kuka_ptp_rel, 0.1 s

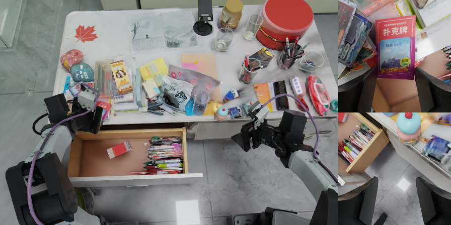R joints -13 82 33 -2 -45 -31, 311 -218 533, 58 60 -55, 64 -76 -15, 61. L joints 16 105 59 -10 28 36, 408 316 504, 60 -31 -73, -47 -88 -1, 59. Camera 56 51 1362, 39 -2 -92, -6 -100 0

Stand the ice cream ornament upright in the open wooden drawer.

R: PTP_REL {A1 0.22, A2 0.69, A3 0.00, A4 0.34, A5 0.04, A6 -0.10}
R: GRIP(62.0)
L: PTP_REL {A1 0.05, A2 0.01, A3 -0.04, A4 0.07, A5 0.11, A6 -0.01}
L: GRIP(19.0)
